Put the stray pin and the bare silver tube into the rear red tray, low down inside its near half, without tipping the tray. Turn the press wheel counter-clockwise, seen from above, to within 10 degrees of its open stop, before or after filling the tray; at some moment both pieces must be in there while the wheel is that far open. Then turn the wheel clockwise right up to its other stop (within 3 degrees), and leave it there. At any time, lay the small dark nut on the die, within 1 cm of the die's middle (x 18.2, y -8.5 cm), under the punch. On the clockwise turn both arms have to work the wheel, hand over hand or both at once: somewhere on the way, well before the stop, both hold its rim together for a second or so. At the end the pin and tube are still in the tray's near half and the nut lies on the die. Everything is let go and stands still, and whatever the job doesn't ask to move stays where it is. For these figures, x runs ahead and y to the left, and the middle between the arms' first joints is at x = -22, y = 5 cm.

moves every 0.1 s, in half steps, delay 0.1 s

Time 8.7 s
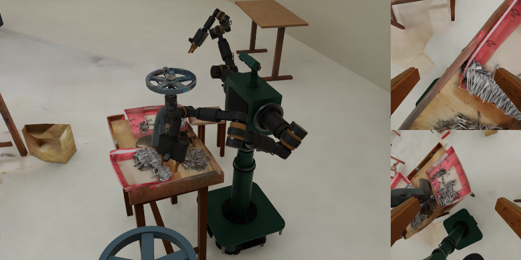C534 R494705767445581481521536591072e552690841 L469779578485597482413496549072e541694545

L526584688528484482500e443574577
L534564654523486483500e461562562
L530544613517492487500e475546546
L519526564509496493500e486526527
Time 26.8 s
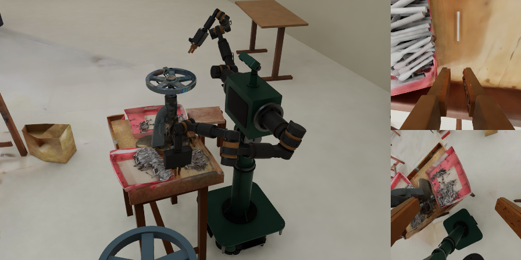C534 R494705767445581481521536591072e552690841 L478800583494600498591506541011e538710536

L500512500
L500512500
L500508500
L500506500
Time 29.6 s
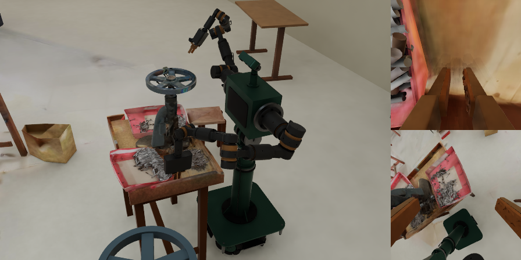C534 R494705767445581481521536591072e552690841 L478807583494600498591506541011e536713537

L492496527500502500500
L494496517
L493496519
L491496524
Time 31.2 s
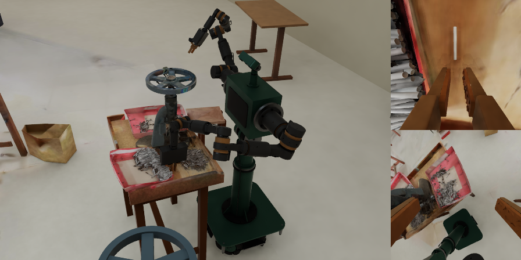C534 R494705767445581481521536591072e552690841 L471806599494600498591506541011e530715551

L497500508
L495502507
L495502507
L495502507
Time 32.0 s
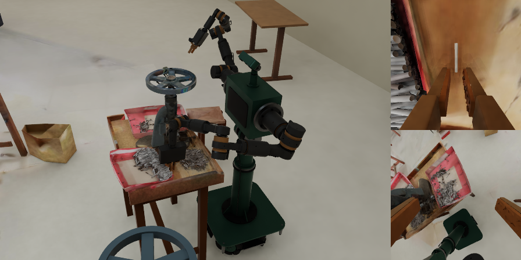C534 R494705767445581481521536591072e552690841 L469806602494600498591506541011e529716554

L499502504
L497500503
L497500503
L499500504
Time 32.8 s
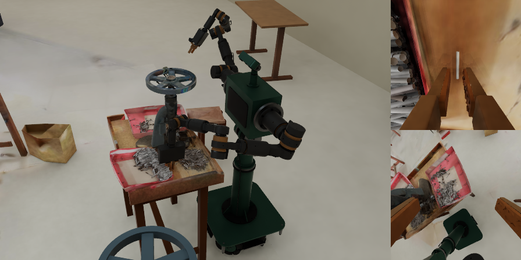C534 R494705767445581481521536591072e552690841 L468807604494600498591506541011e529717556

L499502504
L499502504
hold
hold
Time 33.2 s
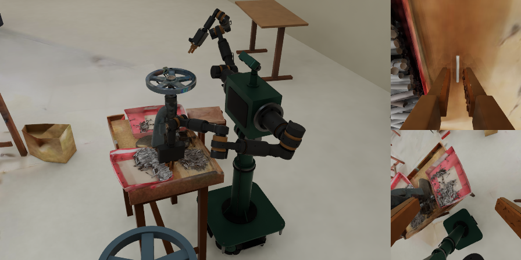C534 R494705767445581481521536591072e552690841 L468807604494600498591506541011e528717557

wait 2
L500502500
L500504500500502500500
L499506502
L499504502
L500504500
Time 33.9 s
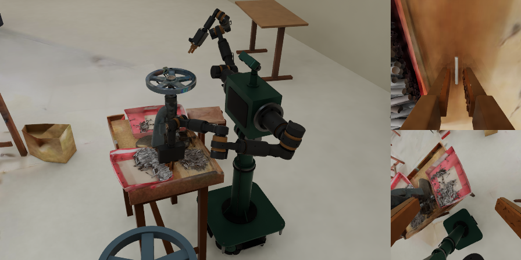C534 R494705767445581481521536591072e552690841 L468808605495600498592506540011e528717557

L500504500
L500504500
L500504500
L500504500
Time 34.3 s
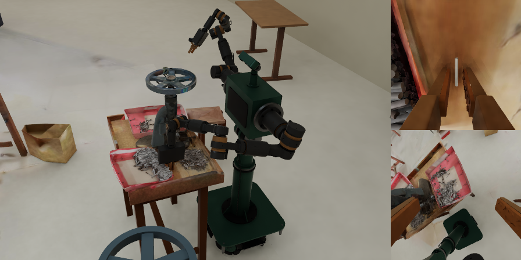C534 R494705767445581481521536591072e552690841 L468809605494600498592506540011e528718557

L500504500
L500506500
L500504500
hold
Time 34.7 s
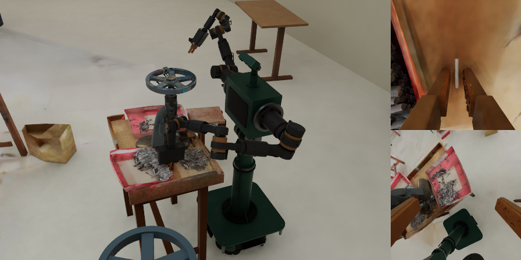C534 R494705767445581481521536591072e552690841 L468809604494600498592506540011e528718557

hold
L500498500
L502496501
L503496499
hold
L500500500500500500489
L500500500500500500489
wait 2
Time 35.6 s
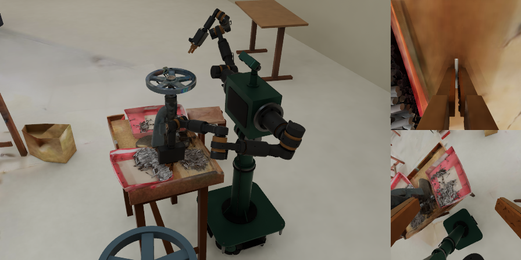C534 R494705767445581481521536591072e552690841 L468809605494600498592506540002e528718557

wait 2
L500490500
L500480500
L500458500
L500440500
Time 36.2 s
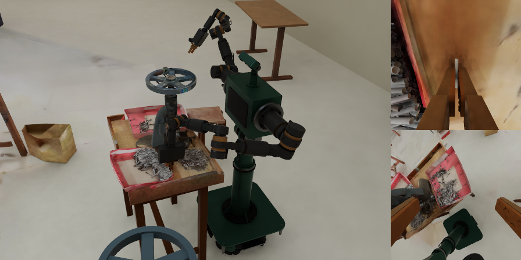C534 R494705767445581481521536591072e552690841 L469805605495600498592505540002e529715557

L497428501
L497424501
L497454501
L497486501
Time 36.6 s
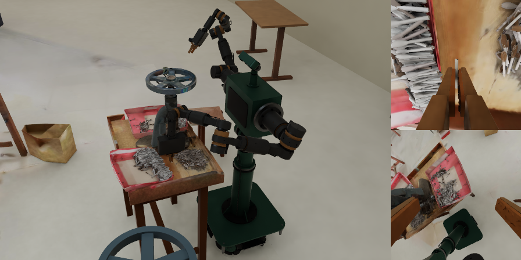C534 R494705767445581481521536591072e552690841 L468791605494600498592506540002e530710557

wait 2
L499500497500498500499e500500500
L495500496500492500499e500502500
L489500494501482503499e499504497
L483500489503472503499e499506496
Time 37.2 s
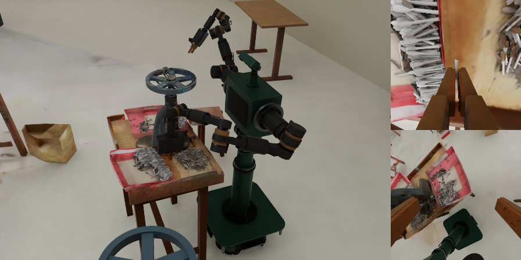C534 R494705767445581481521536591072e552690841 L467791604494600498589507546002e530710557

L478500484502464505499e499508497
L474500482502458505499e497510497
L473500480502454505499e496512499
L470502477504450506499e497512497
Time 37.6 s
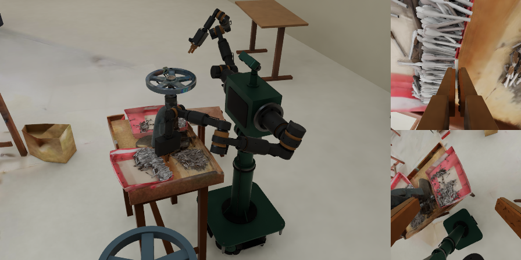C534 R494705767445581481521536591072e552690841 L462791601490600498570508570002e530711557

L470502472504446506499e497512497
L468500470506442506499e497514497
L467502469506440506499e498514495
L467502467506440506499e497516497
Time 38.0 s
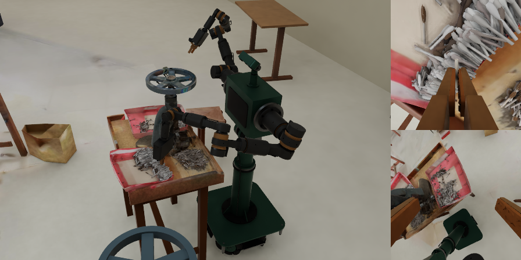C534 R494705767445581481521536591072e552690841 L455791595486599497534507594002e529714556

L470502466506440506499e498514495
L472502465506442506499e498514495
L474502465506444506499e498512495
L475504468506446506499e499512496
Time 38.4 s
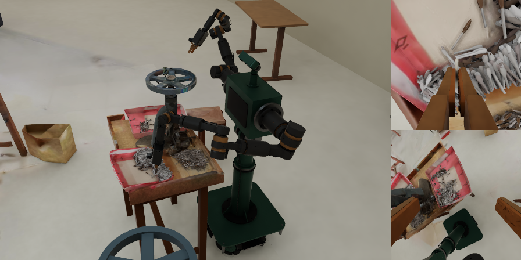C534 R494705767445581481521536591072e552690841 L449791588483598495490503599002e529717555

L477504468506452506499e499512496
L480502472506456506499e499510496
L485502476505462504499e499508497
L488502479503470503499e499508497
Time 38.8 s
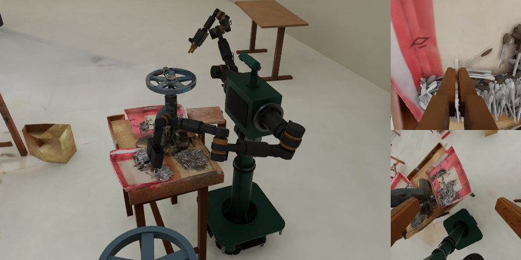C534 R494705767445581481521536591072e552690841 L445792582480598494458497591002e529719554

L493502485503480503499e499506497
L496502492501488503499e501502496
L498500495e500500500
hold
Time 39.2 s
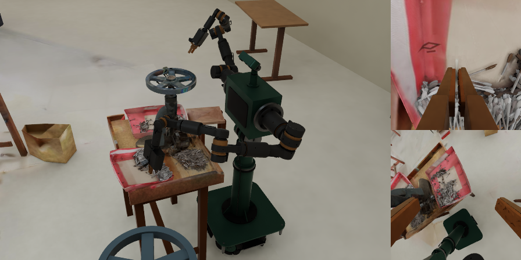C534 R494705767445581481521536591072e552690841 L444792579479598492448496586002e529720554

hold
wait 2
L500512500
L500524500
L500528500
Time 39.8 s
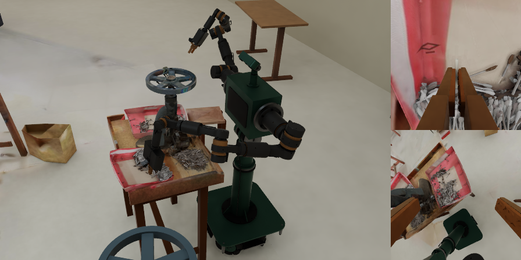C534 R494705767445581481521536591072e552690841 L443794579479598492449496586002e529721554

L500520500
L503520499
L501522498503500499499
L500520500
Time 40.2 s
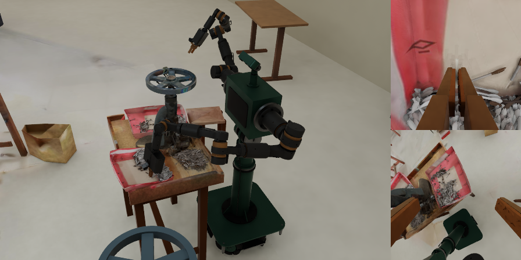C534 R494705767445581481521536591072e552690841 L444799580480598493449496586002e528723553

L500516500
L500512500
L500510500
L502506501
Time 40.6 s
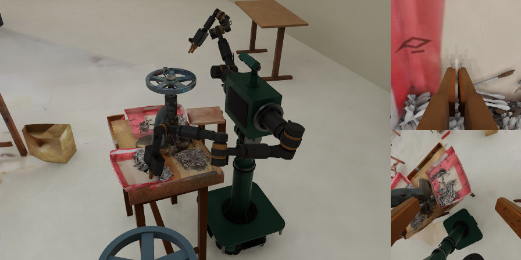C534 R494705767445581481521536591072e552690841 L443801579480598494449495586002e528725553

L500504500
hold
hold
L500500500500500500514
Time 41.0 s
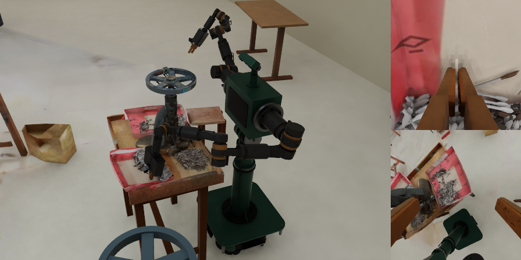C534 R494705767445581481521536591072e552690841 L444802579480598494449495586002e528725553

L500500500500500500513
L500500500500500500507
hold
hold
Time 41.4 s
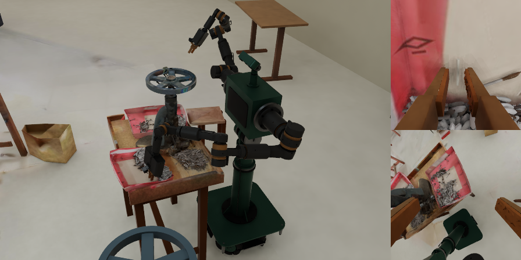C534 R494705767445581481521536591072e552690841 L444802579480598493449495586014e528724553

hold
L500492500
L500482500
L500460500
L500442500
L498432499
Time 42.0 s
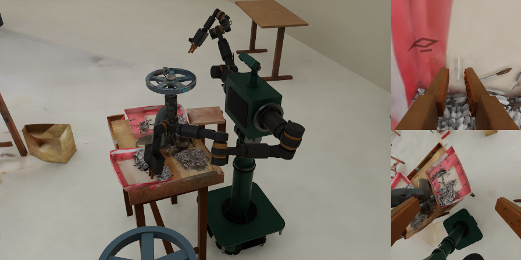C534 R494705767445581481521536591072e552690841 L444795579481598493448495585014e528722553

L498430499
L498458499
L497488501
hold
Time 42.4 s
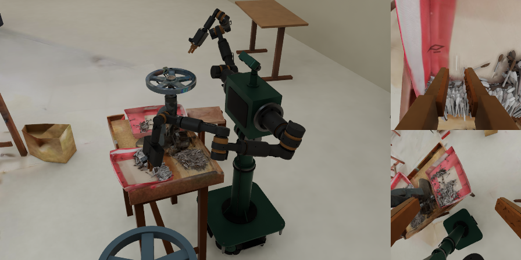C534 R494705767445581481521536591072e552690841 L443786578480598494448495585014e529717554

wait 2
L505504515e498500506
L525514556499504496500e496502516
L549524607501506492500e492506527
L575532646501510490500e491508537
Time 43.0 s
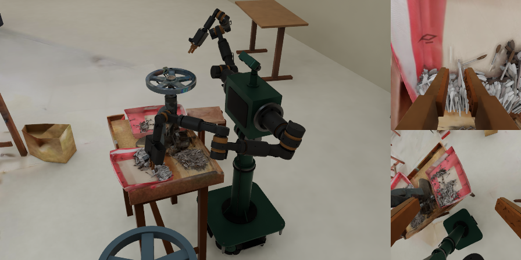C534 R494705767445581481521536591072e552690841 L448788590482598494449496586014e528718557

L603538669500514489500e491510543
L628536676499514491500e491512548
L644528668498516493500e493512550
L648522651500516494500e494512551
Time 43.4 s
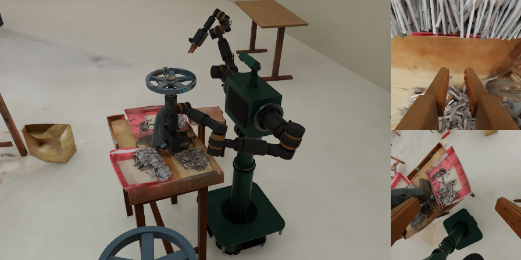C534 R494705767445581481521536591072e552690841 L474796625488599495457500590014e527720566

L643514628501514496500e496512547
L629508597500512500500e497510539
L601504568500510500500e498508529
L560502539502508501500e500506517
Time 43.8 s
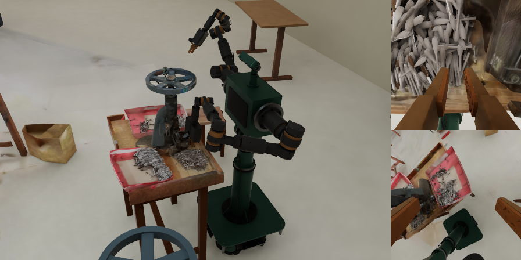C534 R494705767445581481521536591072e552690841 L501798647489599496466500594014e526722574

L522502514e501502504
hold
hold
hold
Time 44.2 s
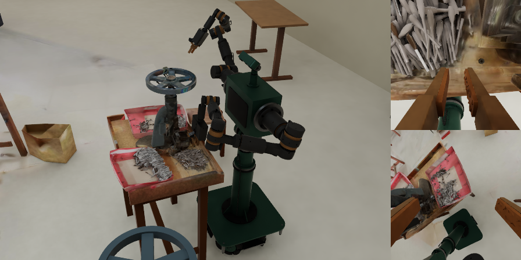C534 R494705767445581481521536591072e552690841 L504798649489599497468500595014e526722577

hold
L496500511500488500495
L492500523500476500495
L494502517498484499495
L494502517498484499495
L492500523500478500495
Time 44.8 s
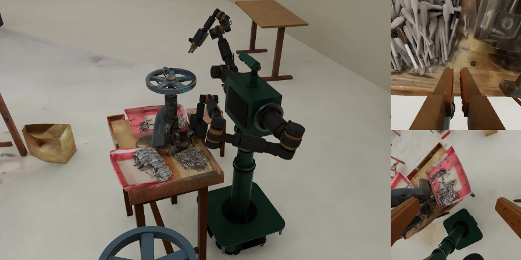C534 R494705767445581481521536591072e552690841 L502799653490599495453500588002e526722582

L496500518500486500500
L495500515500486500500
L493502519500482500500
L493502519500484500500
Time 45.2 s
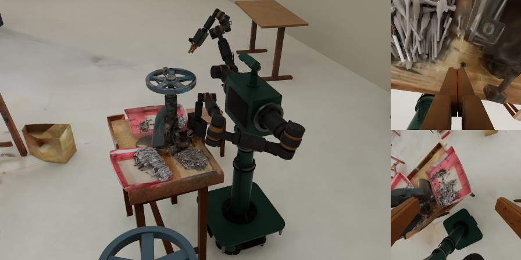C534 R494705767445581481521536591072e552690841 L501799657491599494442500582000e527722586

L497506509500490500500
L499512502
L498514499
L498514499
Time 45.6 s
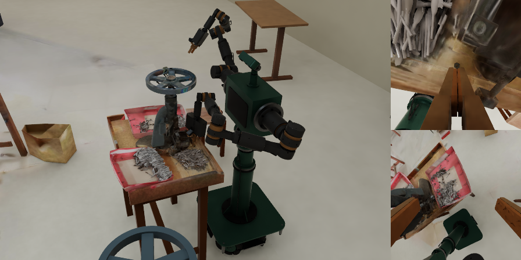C534 R494705767445581481521536591072e552690841 L500800658491599493438500579000e527723589

L501512498
L501512498
L498510499
L498508499
